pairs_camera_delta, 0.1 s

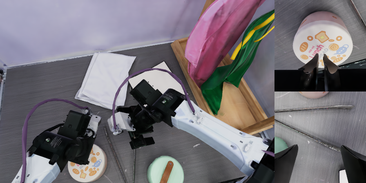R -14 150 642, -60 57 57, -39 -82 42, 87. L -188 230 627, 4 28 96, 96 27 -12, 7. Camera 769, 0 -43 -90

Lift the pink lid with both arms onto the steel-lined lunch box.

R: grip=+1 | L: position x=-4 y=-1 z=-55 rotation rx=-1.1 ry=+0.3 rz=+0.4 grip=+44
